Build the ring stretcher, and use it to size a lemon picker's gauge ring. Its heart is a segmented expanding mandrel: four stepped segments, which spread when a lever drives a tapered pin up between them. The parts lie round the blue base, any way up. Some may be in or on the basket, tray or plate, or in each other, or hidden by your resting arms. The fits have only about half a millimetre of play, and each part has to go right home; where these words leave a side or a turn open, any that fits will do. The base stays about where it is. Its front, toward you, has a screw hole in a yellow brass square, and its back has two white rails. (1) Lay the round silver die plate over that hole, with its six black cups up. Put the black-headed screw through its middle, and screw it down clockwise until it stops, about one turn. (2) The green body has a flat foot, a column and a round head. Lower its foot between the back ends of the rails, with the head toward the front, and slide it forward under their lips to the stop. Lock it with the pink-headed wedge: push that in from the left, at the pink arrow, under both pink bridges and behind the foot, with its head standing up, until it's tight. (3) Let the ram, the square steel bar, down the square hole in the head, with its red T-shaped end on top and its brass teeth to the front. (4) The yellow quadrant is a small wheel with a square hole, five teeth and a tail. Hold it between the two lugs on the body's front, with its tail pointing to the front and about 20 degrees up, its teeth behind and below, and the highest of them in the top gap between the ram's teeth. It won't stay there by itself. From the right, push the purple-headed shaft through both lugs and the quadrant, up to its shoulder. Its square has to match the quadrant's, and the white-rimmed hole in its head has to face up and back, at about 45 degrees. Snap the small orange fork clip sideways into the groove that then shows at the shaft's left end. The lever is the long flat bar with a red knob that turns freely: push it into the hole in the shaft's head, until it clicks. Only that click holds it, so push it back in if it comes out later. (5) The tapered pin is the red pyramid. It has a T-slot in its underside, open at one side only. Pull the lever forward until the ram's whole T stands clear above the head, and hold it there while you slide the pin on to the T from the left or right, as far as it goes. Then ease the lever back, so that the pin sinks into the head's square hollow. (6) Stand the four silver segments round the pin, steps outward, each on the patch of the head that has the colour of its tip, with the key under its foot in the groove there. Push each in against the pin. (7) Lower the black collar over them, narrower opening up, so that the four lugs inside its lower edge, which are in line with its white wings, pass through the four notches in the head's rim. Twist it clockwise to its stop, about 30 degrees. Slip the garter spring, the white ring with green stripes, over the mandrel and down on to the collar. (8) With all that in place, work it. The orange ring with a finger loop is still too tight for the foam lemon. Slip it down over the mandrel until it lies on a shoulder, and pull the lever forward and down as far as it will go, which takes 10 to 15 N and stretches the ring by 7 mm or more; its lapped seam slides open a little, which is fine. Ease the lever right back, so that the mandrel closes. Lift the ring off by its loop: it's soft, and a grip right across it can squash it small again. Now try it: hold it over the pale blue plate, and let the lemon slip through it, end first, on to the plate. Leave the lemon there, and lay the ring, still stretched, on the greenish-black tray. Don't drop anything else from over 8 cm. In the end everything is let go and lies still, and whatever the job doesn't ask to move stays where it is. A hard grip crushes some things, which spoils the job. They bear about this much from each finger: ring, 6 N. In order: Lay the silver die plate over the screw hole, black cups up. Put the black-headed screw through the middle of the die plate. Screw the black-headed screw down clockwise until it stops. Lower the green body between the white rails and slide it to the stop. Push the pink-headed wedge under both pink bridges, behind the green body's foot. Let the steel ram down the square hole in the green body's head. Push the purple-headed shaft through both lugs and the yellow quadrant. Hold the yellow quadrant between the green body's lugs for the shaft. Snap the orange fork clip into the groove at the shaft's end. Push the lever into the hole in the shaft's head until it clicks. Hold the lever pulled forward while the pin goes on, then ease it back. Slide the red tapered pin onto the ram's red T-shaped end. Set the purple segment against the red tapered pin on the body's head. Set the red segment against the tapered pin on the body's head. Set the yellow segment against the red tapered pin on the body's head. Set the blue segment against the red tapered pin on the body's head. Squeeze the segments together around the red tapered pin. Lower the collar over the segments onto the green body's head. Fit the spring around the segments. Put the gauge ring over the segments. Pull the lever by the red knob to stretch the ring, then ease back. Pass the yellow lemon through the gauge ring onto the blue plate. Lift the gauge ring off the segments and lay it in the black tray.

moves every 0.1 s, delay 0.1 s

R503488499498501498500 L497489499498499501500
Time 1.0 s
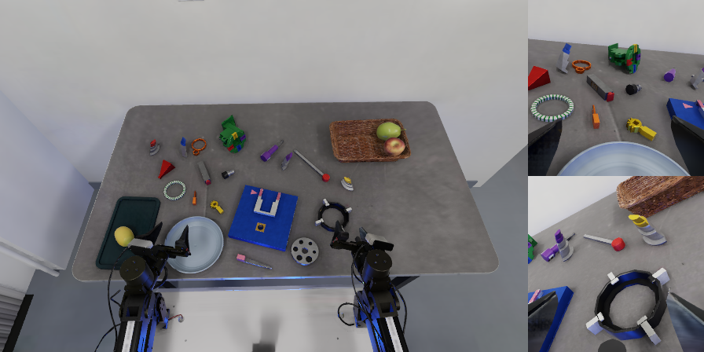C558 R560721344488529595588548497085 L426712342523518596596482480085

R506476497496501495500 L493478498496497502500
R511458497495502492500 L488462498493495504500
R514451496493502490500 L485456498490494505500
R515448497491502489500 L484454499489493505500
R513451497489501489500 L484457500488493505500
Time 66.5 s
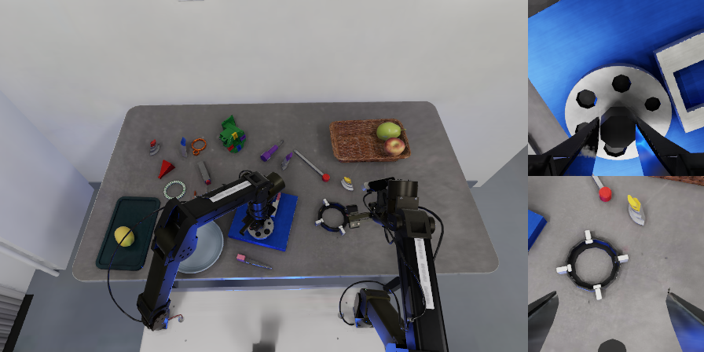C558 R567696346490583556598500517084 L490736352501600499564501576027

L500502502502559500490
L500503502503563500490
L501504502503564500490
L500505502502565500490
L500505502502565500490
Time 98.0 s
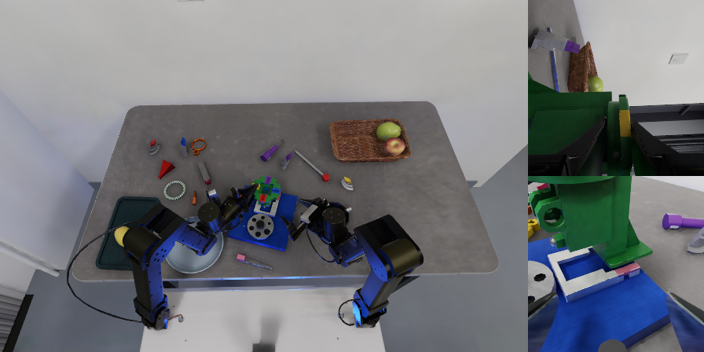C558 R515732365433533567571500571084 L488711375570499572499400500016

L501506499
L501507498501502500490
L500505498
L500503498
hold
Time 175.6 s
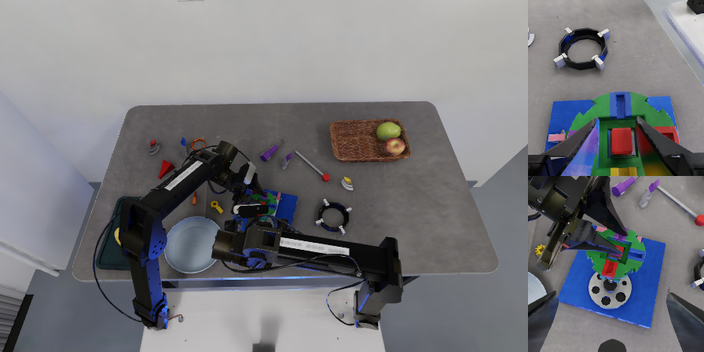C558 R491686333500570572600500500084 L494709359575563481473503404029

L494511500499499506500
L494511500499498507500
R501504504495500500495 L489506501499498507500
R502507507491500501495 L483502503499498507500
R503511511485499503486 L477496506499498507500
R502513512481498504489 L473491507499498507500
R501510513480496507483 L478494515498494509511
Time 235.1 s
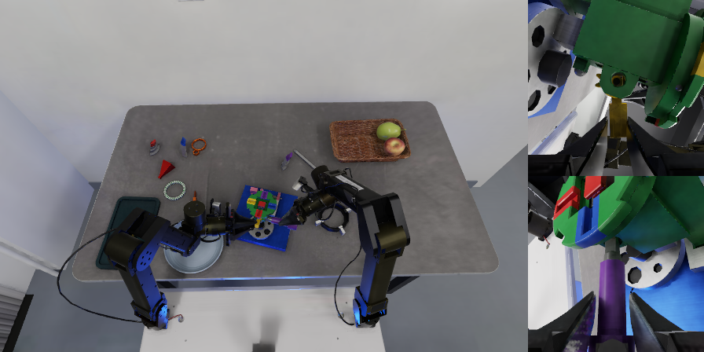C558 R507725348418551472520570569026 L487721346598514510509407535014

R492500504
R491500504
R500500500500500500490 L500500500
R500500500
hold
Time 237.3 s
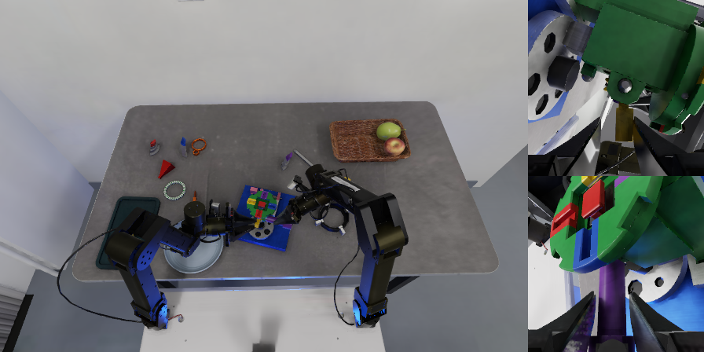C558 R503725349418551473521570569026 L487722347598516513510407536024

L502494498502502498500
L502494498502502498500
L502493498502502498500
L502493498502502498500
L502494498503502498500
L502494498503502499500
L502493498503502498500
L502493498502502498500
L502493498503502498500
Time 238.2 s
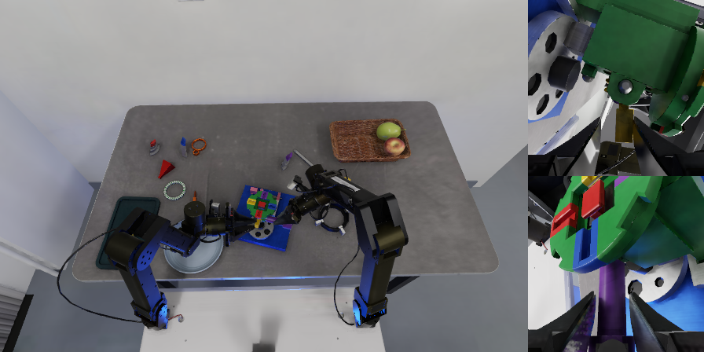C558 R503725349418551473521569569026 L487722347598516513510408537024

L502493498503502498500
L502493498503502498500
L502493498503502498500
L502493498503502498500
L502493498503502498500
L502494498502502498500
L501495498
L501496499
L501497499
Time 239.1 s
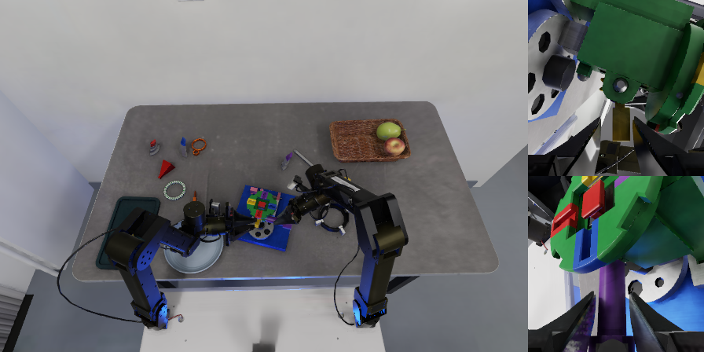C558 R503725349418551473521569569026 L487722347598515512509407536024

L501497499
L501497499
L501498499
L501497499
L501497499
L501498499
L501498499
L501497499
R499500500 L501498499
R498500501502499500490 L501498499
R496500502 L501498499
R495500503 L501498499
R494499504502500501490 L501498499
R494498505502500502490 L500498500
R494498505502500502490
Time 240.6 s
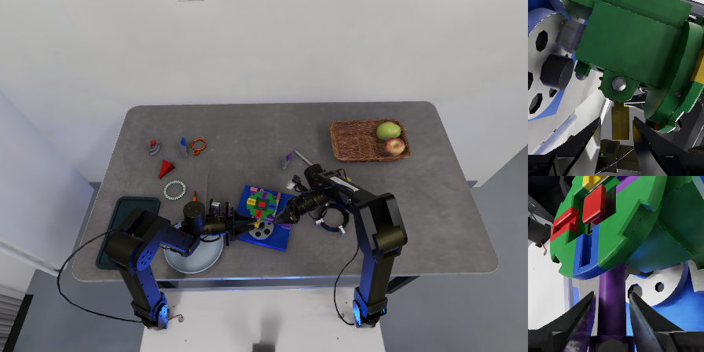C558 R502725349418551473520569570026 L487721347598514512509407535024

R495497504502500502490
R495497504502500502490
R495497504502500502490
R495497504503500502490
R495497504503500502490
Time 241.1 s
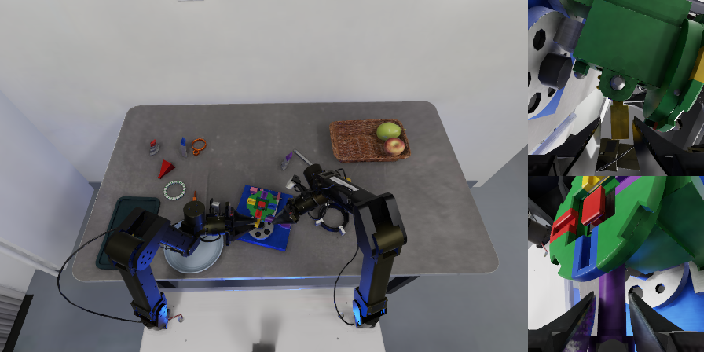C558 R502725349418550473520569569026 L487721347598514511509407535024

R495497504503500502490
R500500500500500500490
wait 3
R499500501501500500524
R499500501501500500524
R501502501501500499520
R506509504502501494500
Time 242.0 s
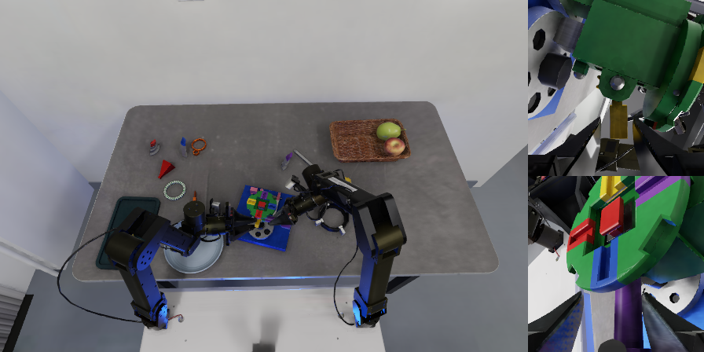C558 R499722348415545471515572568047 L487721347598514511509407535024

R507510504502501493500
R507510504502502493500
R507511505502502493500
R507511505502502493500
R507511504502501493500
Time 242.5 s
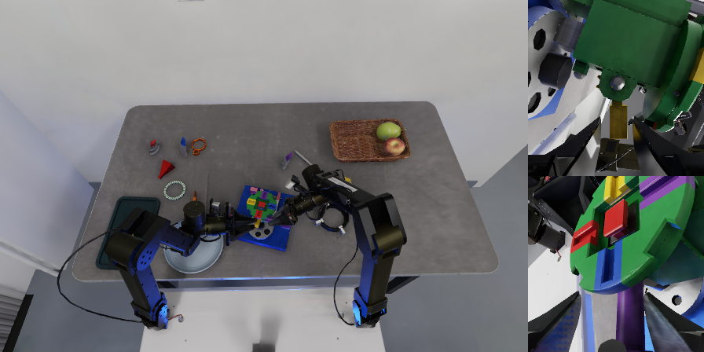C558 R499722348415544471514572568049 L487721347598514511509407535024

R507511504502501493500
R507511504502502493500
R507510505502502493500
R507511505501502493500
R507510505501502493500
R507510505502502493500
R507511505502502493500
R507511504501502493500
R507511504501502492500
R507511504501502493500
R507511504501501493500
R507511504501501493500
R507511504502502493500
R507511504502502492500
R507511504501502492500
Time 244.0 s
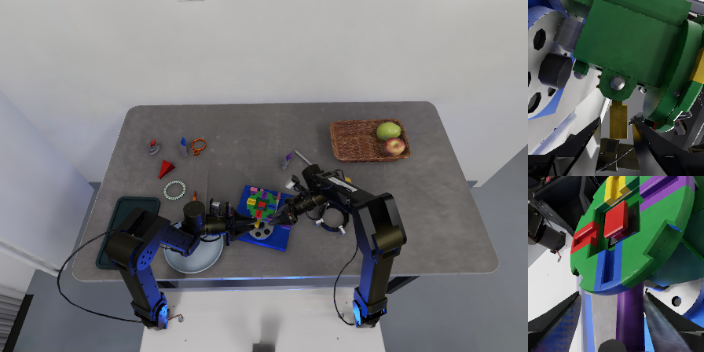C558 R499722348415544471514572568049 L487721347598514511509407535024

R507511505502502492500
R507511505502501493500
R507511505502501493500
R507511504502502492500
R507512504502502492500
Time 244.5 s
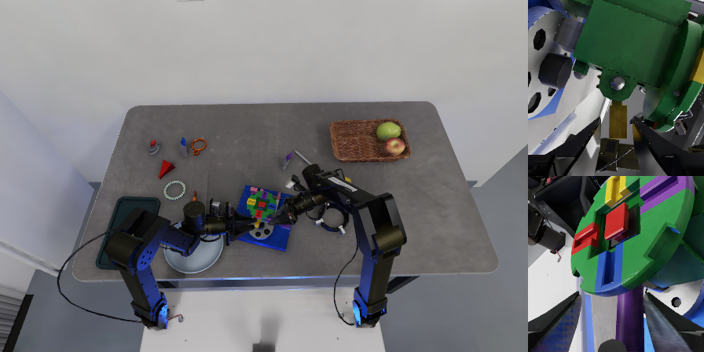C558 R499722348415544471514571569049 L487721347598514511509407535024

R507512504501502492500
R507512504501501492500
R507512504501501492500
R507512504502502492500
R507512503502502492500
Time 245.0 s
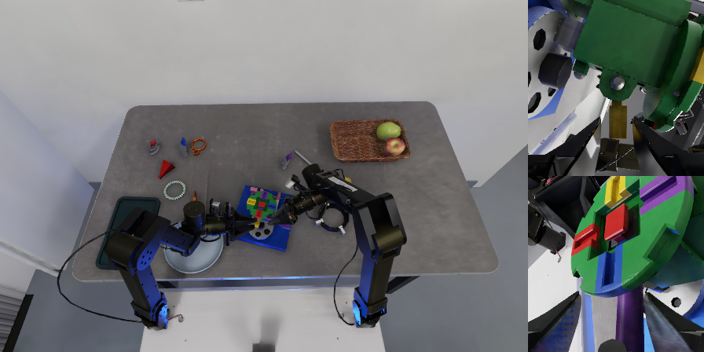C558 R499722348415544471514572568049 L487721347598514511509407535024

R507512503501502492500
R507512504501501492500
R507512504502501492500
R507512504502501493500
R507512504502501493500
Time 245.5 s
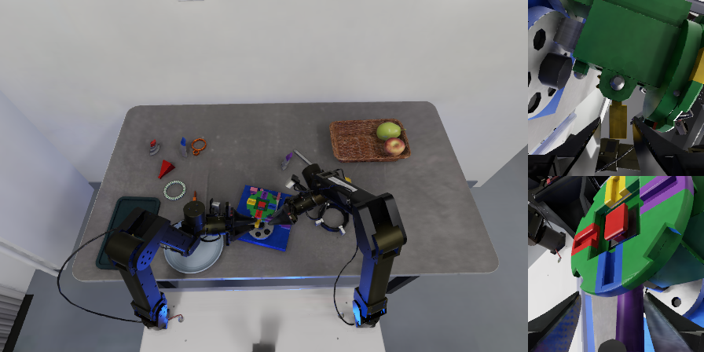C558 R499722348415544471514572568049 L487721347598514511509407535024

R507512504502501493500
R513509506502502492500 L493499499
R520505508501502492500 L485498498
R529501511502502492500 L475498498501499501500
R533499513503501491500 L471498498501499502500
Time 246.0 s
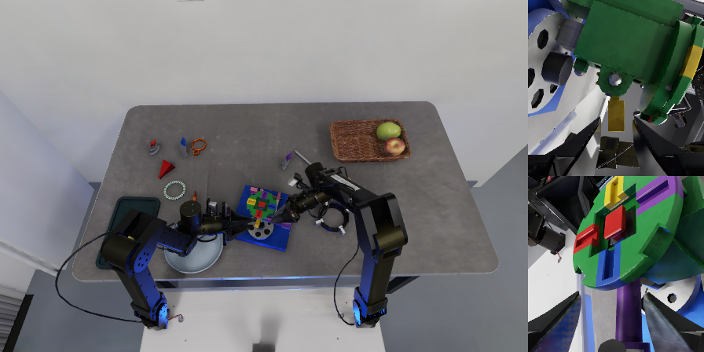C558 R502720350415544473515571569049 L483720346598514512509407535024

R534505520505502486492 L476501504504496505500
R533512525508503482492 L483505509507492508500
R533518530510505478485 L488508513509490510500
R533519534510506477489 L488509516510488512500
R527518527507505480494 L491508513507491509500
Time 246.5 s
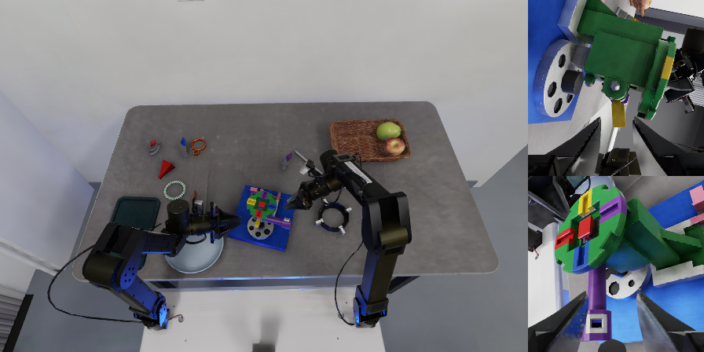C558 R512717361419555482525561575035 L474720349595521523515405527024

R528517527507507480500 L490508512507492510500
R531516530508508479500 L489508512508491512500
R530514529507508481500 L490506511507492511500
R532516530507509481500 L489507510506493511500
R534520532507510480500 L487508510507493512500
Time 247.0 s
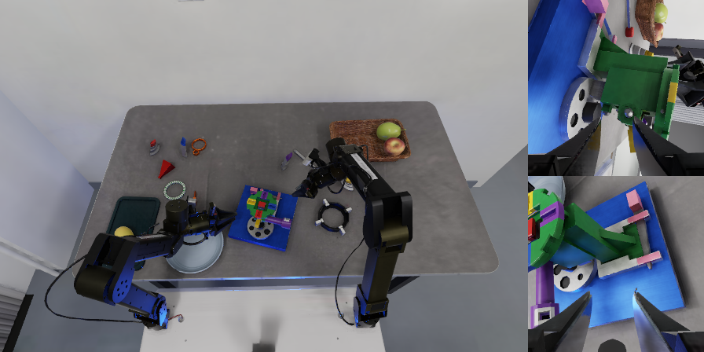C558 R520718372428570495540546579032 L470723354587533537528406518024

R533519531507510481500 L488507509507493511500
R534522531507511482500 L487507508506493512500
R536524533507512482500 L485507507506494513500
R537524533507512482500 L485508506506495513500
R538522533507513482500 L484507506506495514500
